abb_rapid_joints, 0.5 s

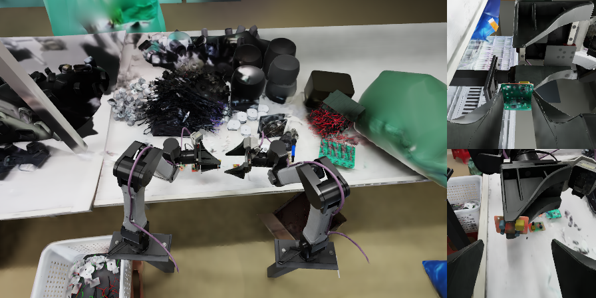R joints 25 108 41 66 -64 0, 297 -1 147, 1 100 0, 100 -1 0, 76. L joints -17 117 39 76 66 -89, 295 41 137, 12 -99 -1, 2 -1 100, 30. Camera -173 14 1003, 53 0 -85, 4 -100 2
T_ROB_R: MoveAbsJ [25.2,107.5,41.0,66.3,-64.1,-0.2], vmax, fine, tool0;
T_ROB_R: g_MoveTo 76.1;
T_ROB_L: MoveAbsJ [-17.2,116.5,39.2,75.5,65.7,-89.4], vmax, fine, tool0;
T_ROB_L: g_MoveTo 29.7;

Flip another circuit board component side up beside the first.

T_ROB_R: MoveAbsJ [25.2,107.4,41.1,66.8,-65.0,0.1], vmax, fine, tool0;
T_ROB_R: g_MoveTo 76.6;
T_ROB_L: MoveAbsJ [-17.2,116.2,39.3,75.6,65.7,-89.4], vmax, fine, tool0;
T_ROB_L: g_MoveTo 19.4;
